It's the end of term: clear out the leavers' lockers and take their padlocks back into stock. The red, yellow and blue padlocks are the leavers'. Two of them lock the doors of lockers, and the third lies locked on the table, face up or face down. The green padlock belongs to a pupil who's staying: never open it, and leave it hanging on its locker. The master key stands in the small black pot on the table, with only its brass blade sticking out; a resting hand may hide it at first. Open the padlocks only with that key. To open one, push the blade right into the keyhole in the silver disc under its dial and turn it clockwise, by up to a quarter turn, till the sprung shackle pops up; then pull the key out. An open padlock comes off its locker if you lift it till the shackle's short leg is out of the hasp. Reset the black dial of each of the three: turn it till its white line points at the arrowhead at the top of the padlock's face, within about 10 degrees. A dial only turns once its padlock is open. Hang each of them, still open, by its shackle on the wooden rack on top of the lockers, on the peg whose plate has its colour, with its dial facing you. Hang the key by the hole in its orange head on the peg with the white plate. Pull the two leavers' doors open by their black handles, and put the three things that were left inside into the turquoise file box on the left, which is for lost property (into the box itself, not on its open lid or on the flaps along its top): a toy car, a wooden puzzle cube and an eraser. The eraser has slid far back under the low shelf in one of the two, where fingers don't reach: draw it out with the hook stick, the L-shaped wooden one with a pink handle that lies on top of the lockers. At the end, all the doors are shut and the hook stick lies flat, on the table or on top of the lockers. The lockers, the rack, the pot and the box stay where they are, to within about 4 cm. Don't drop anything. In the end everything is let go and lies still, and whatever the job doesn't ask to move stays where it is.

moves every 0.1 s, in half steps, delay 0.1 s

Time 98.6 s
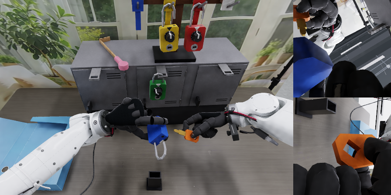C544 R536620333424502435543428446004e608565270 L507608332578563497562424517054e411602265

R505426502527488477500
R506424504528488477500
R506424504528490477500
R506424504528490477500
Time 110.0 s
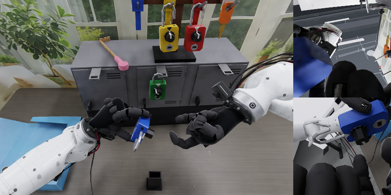C544 R518589317415525546542480589030e615553263 L497596324591532473540418540054e402599260

R490510498506488499500e489488522
R490510498505490497500e489484519
R496504500504494498500
hold
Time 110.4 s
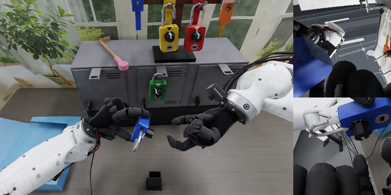C544 R516591317412524540535476591030e613551266 L497596324591532473540418540054e401599261

hold
hold
hold
hold
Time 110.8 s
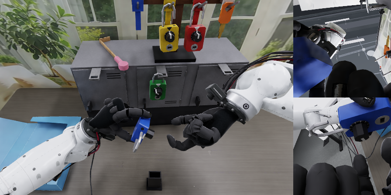C544 R516591317412524540534476591030e613551267 L497596323591532473541418540054e401599261

R477504494502502499500
R458506488503504501500
R460506482
R469508487
R471506492500502500500
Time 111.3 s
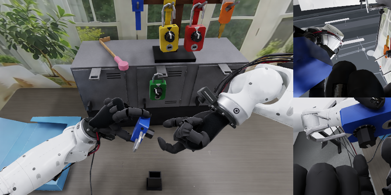C544 R510592315412523542536474590030e612552268 L497596323591532473541418540054e401599261

R473506491
R478506491
R487504496
R489504501
